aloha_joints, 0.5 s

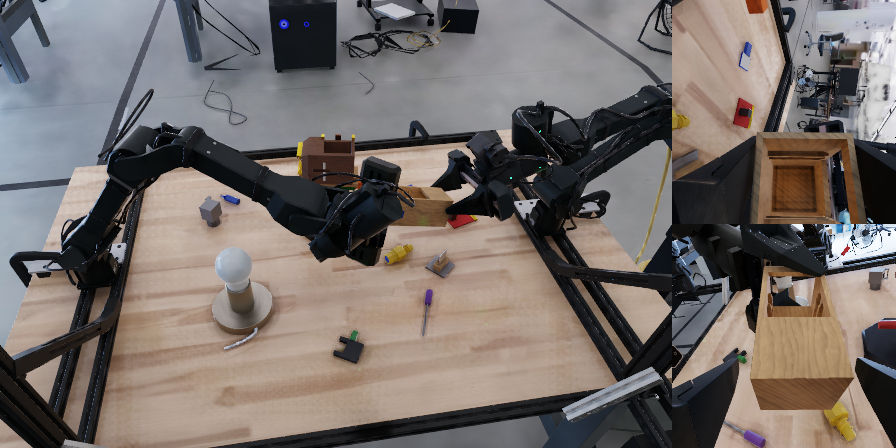R joints 10 32 12 2 0 13, -47 -193 174, -16 95 -29, 97 10 -21, 74. L joints -20 128 100 -12 -63 -127, -40 -96 177, 72 -63 -30, 22 -20 95, 53. Camera -659 95 726, 72 -11 -69, -15 -99 0
[-0.340, 2.233, 1.749, -0.218, -1.102, -2.217, 0.67, 0.181, 0.553, 0.218, 0.039, -0.005, 0.232, 0.93]

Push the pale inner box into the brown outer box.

[-0.340, 2.233, 1.749, -0.218, -1.102, -2.217, 0.15, 0.176, 0.644, 0.202, 0.146, -0.010, 0.231, 0.91]
